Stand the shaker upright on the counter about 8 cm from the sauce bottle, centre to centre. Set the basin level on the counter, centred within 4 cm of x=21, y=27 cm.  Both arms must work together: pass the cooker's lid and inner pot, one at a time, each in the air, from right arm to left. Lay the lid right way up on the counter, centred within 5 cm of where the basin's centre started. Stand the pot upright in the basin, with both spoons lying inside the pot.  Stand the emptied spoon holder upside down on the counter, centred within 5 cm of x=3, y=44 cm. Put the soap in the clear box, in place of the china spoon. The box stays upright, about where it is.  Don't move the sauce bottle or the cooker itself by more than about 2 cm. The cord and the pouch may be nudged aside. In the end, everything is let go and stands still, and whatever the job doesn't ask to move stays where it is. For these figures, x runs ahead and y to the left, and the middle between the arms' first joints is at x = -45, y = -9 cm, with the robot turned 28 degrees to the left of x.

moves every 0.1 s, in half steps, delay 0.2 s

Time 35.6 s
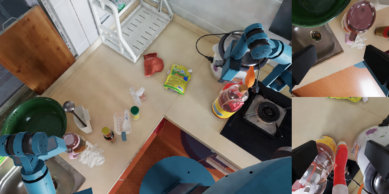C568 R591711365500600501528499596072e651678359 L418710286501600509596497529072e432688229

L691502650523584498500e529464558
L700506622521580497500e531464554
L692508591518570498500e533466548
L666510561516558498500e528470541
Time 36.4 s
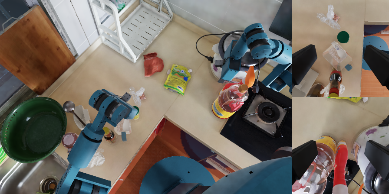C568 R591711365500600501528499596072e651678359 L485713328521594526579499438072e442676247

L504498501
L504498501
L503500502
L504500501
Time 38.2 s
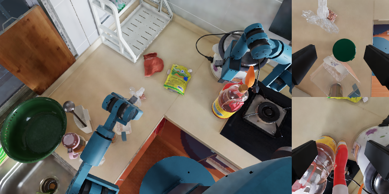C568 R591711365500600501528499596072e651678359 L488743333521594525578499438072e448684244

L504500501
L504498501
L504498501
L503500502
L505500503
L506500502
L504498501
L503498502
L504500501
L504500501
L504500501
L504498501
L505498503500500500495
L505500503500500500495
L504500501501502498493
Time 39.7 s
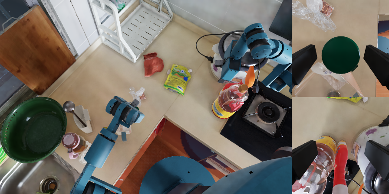C568 R591711365500600501528499596072e651678359 L489744333521594525578499437069e449686243

L504498501501502498493
L504500501500500500493
L503500502502500501493
L503498502503502499493
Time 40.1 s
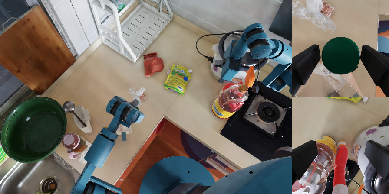C568 R591711365500600501528499596072e651678359 L489744333521594525578499437058e450686243

L504498501501502498493
L504500501500500500493
L505500503500500500493
L506498502501502498493
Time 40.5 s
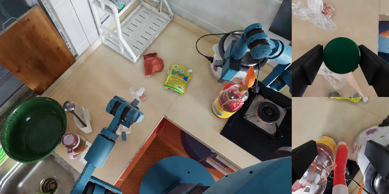C568 R591711365500600501528499596072e651678359 L489744333521594526578500437047e449686243

L504498501501502498493
L503500502501500498493
L503500502501500498493
L504500501500502500495
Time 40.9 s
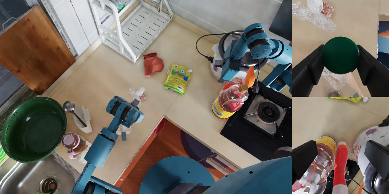C568 R591711365500600501528499596072e651678359 L489744333521594526578500437039e450686243

L504500501500502500495
L506488502501500498506
L504478501
L503476502
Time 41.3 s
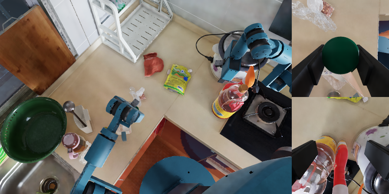C568 R591711365500600501528499596072e651678359 L489744333521594526578499437039e449686243

L503476502
L505486503e509502501
L505496503e510506499
L506498502
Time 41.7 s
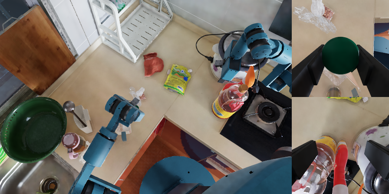C568 R591711365500600501528499596072e651678359 L488739333521594526578500438039e449685244

L504500501
L504500501
L504500501
L504500501
L503498502
L503498502
L504500501
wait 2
L505496496e503504499
L515484481499502497500e512514493
L525472463496502495500e522526486
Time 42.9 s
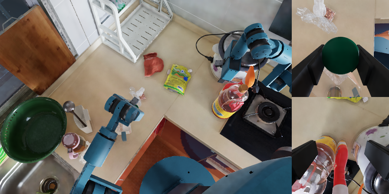C568 R591711365500600501528499596072e651678359 L489739333522594526578499437039e451686243

L527462446496500492500e531534480
L519454433495496489500e536542471
L508454421492494490500e544544467
L496456416494492491500e550544466
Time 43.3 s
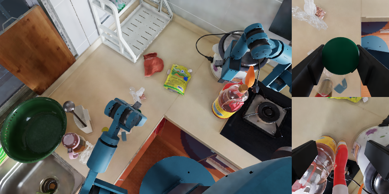C568 R591711365500600501528499596072e651678359 L493730321526594522578493438039e456692239

L486464413494488491500e549542463
L478474411492486490500e545538462
L480482419494488491500e538530468
L483488436494490494500e531522475
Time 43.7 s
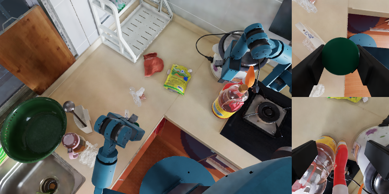C568 R591711365500600501528499596072e651678359 L489722301530594519582485445039e465701232

L491494463496494495500e519512486
L499498490e506504494
hold
hold
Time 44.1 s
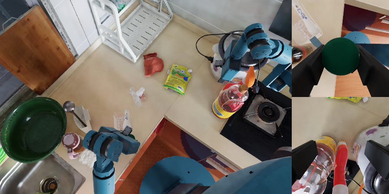C568 R591711365500600501528499596072e651678359 L486721292532593518585481450039e469705227

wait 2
L487514498501492503500e491510484
L454550493504472512500e470530448
L424584480505456521500e449548408
L417594469509456523500e440550385
L429578462509466518500e446538391
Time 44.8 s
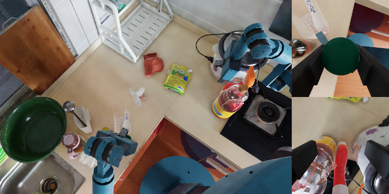C568 R591711365500600501528499596072e651678359 L478730291520595526594489468039e465709218

L456548468507482512500e465522426
L484520484501494506500e485508468
L498504496
hold
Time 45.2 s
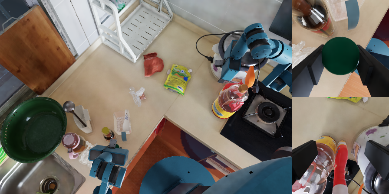C568 R591711365500600501528499596072e651678359 L467742285505594533599500484039e457716202

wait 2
L500506500
L500510500
L500512500
L500512500
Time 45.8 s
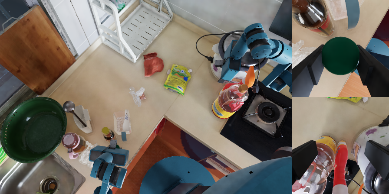C568 R591711365500600501528499596072e651678359 L467742286506594533599500484039e456716201

L501506498500500500515
L501502498500500500515
L500500500500500500506
hold
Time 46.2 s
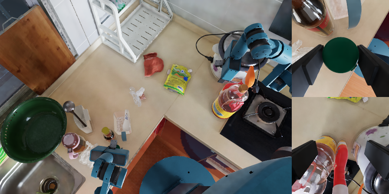C568 R591711365500600501528499596072e651678359 L468744286505594533599500485054e456716200

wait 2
L500490500
L500476500
L500472500
L502480501
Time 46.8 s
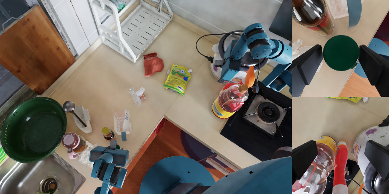C568 R591711365500600501528499596072e651678359 L467742285505594533599500485054e457716201

L502480501
L500474500
L501472503
L509480501e670488542
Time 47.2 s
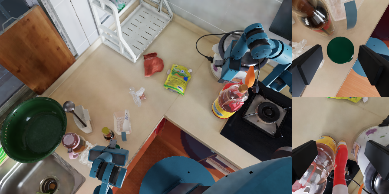C568 R591711365500600501528499596072e651678359 L466736286504594533599501484054e465715206

L512490503e585488521
L509498501
hold
hold
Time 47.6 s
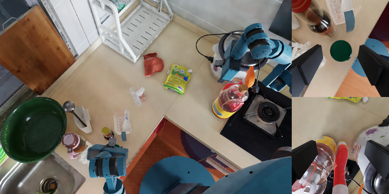C568 R591711365500600501528499596072e651678359 L467734286505594533599500485054e486714212

hold
hold
L492498502501496498500e498498503
L473492504499482494500e489494512
L452482504499464490500e474492521
